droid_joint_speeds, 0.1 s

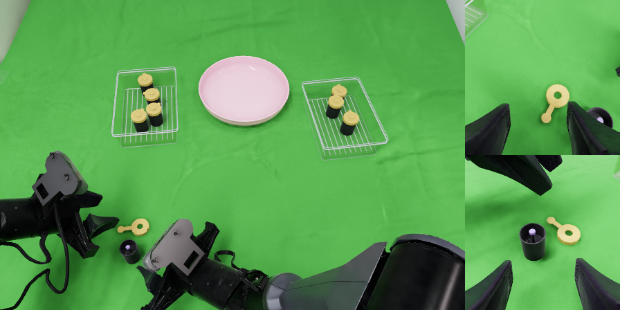R joints 61 121 -49 4 -36 -5, 247 117 54, 44 74 -51, 86 -50 1, 54. L joints 8 94 -29 87 -35 -43, 310 211 82, 49 -52 -70, -74 -68 -2, 47. Camera 9 -25 688, 57 4 -82, 6 -100 0

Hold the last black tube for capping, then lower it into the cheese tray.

[-0.02, 0.17, -0.09, -0.04, -0.09, 0.02, 0.46, 0.00, 0.00, 0.00, 0.00, 0.00, 0.00, 0.51]
